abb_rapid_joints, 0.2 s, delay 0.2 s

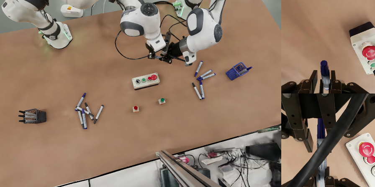R joints 37 37 25 -88 -17 129 6, 390 100 154, 7 13 -99, 88 -47 0, 15. L joints -43 13 12 -124 -47 125 -60, 414 149 163, -27 -49 -83, 88 -48 0, 28. Camera 827 -93 951, -26 7 -96, 24 97 0
T_ROB_R: MoveAbsJ [37.3,37.2,24.9,-88.1,-17.0,129.2,6.0], vmax, fine, tool0;
T_ROB_R: g_MoveTo 15.0;
T_ROB_L: MoveAbsJ [-43.0,12.5,11.7,-123.6,-46.6,125.3,-59.9], vmax, fine, tool0;
T_ROB_L: g_MoveTo 27.7;

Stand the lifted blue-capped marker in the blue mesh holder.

T_ROB_R: MoveAbsJ [37.2,37.2,25.0,-88.1,-17.1,129.2,6.1], vmax, fine, tool0;
T_ROB_R: g_MoveTo 0.0;
T_ROB_L: MoveAbsJ [-43.2,12.9,11.8,-123.3,-46.8,125.5,-59.8], vmax, fine, tool0;
T_ROB_L: g_MoveTo 0.3;
